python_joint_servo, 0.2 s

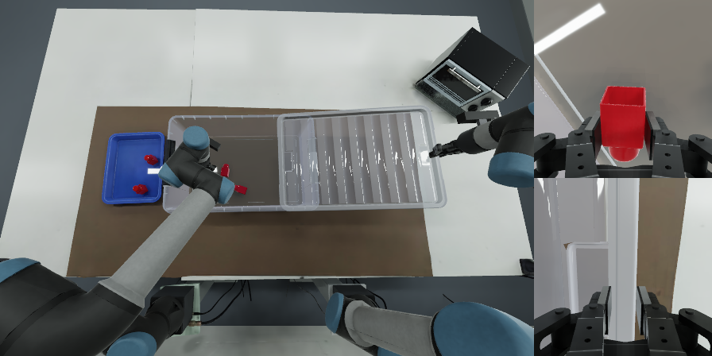R joints -209 -67 78 -103 -94 -31, 633 -623 241, 0 -7 -100, 3 -100 7, 20. L joints -207 -56 89 -112 -80 -1, 627 284 40, -10 24 -96, -47 -86 -17, 31. Camera 434 7 863, 17 -2 -99, 0 -100 2
right.servo_j([-3.644, -1.175, 1.359, -1.790, -1.635, -0.538])
right.gripper.move(0.020)
left.servo_j([-3.612, -0.970, 1.559, -1.953, -1.398, -0.010])
left.gripper.move(0.031)

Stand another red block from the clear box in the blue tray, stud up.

right.gripper.move(0.000)
left.servo_j([-3.612, -0.986, 1.568, -1.924, -1.434, -0.190])
left.gripper.move(0.000)
